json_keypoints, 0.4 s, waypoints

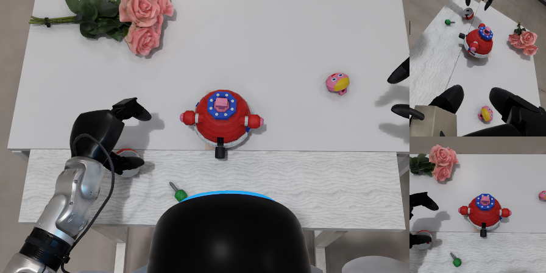R 299 -250 204, 13 82 -55, 89 15 43, 31, tips -10 57 127, -14 96 124, -48 36 55. L 280 150 103, 14 -65 -74, 93 -17 32, 62, tips 24 47 125, 22 119 131, 51 47 52. Camera -1 2 845, 35 5 -93, -1 -100 -6
{"right": {"points": [283.7, -348.7, 269.9, 276.7, -253.5, 192.9, 321.9, -246.0, 214.8], "thumb": [-9.8, 57.3, 127.4], "index": [-13.9, 96.1, 124.4], "middle": [-47.5, 36.4, 55.3]}, "left": {"points": [263.4, 228.7, 191.9, 318.0, 143.2, 115.7, 241.4, 157.2, 89.4], "thumb": [23.7, 47.3, 125.3], "index": [22.3, 119.5, 131.0], "middle": [51.4, 46.8, 52.1]}}

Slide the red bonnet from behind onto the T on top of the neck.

{"right": {"points": [283.6, -348.6, 270.0, 273.8, -254.0, 191.4, 324.7, -245.5, 216.1], "thumb": [-9.6, 58.0, 127.3], "index": [-13.8, 95.5, 124.2]}, "left": {"points": [222.8, 275.8, 152.5, 290.8, 190.7, 85.8, 216.8, 209.8, 43.3], "thumb": [23.5, 48.1, 125.4], "index": [22.2, 118.7, 131.0], "middle": [51.4, 46.8, 52.0]}}
